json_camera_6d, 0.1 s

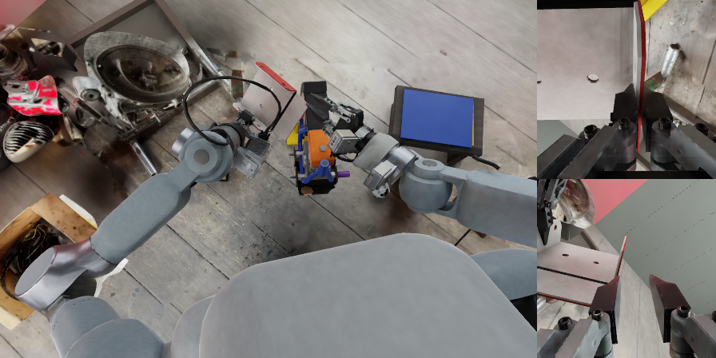R 96 -170 817, -70 -63 34, 30 -68 -67, 25. L -42 -154 933, 23 -40 89, -50 73 46, 4. Camera 1203, 0 -24 -97
{"right": {"position": [0.096, -0.170, 0.817], "rotation": [-0.653, 0.366, -0.664, 0.297, -0.682, -0.668], "gripper": 0.025}, "left": {"position": [-0.042, -0.154, 0.933], "rotation": [0.834, 0.551, 0.027, -0.499, 0.733, 0.463], "gripper": 0.004}}

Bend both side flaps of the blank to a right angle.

{"right": {"position": [0.100, -0.155, 0.823], "rotation": [-0.667, 0.468, -0.579, 0.174, -0.658, -0.733], "gripper": 0.025}, "left": {"position": [-0.068, -0.148, 0.950], "rotation": [0.779, 0.626, -0.033, -0.560, 0.718, 0.413], "gripper": 0.000}}
